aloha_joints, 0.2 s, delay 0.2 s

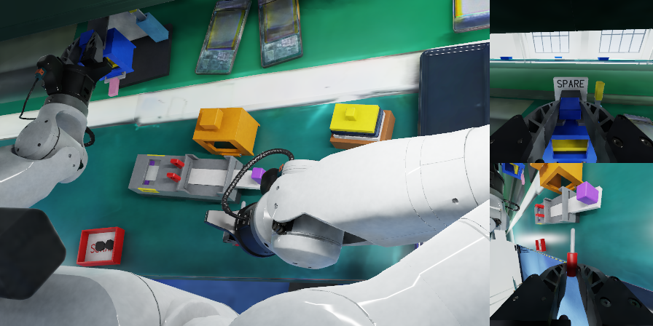R joints -16 -44 -28 -134 146 -9 -25, 184 76 86, 3 72 -69, -3 -69 -72, 15. L joints 61 -14 -25 -95 -76 -26 29, 537 441 141, 97 17 -16, 17 -98 0, 30. Camera 19 -339 817, 32 48 -82, 17 -88 -45
[1.065, -0.244, -0.431, -1.650, -1.324, -0.459, 0.508, 0.38, -0.273, -0.760, -0.490, -2.342, 2.542, -0.153, -0.438, 0.19]

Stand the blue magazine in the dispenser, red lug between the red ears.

[1.099, -0.195, -0.415, -1.717, -1.314, -0.504, 0.541, 0.00, -0.273, -0.760, -0.490, -2.342, 2.542, -0.153, -0.438, 0.00]
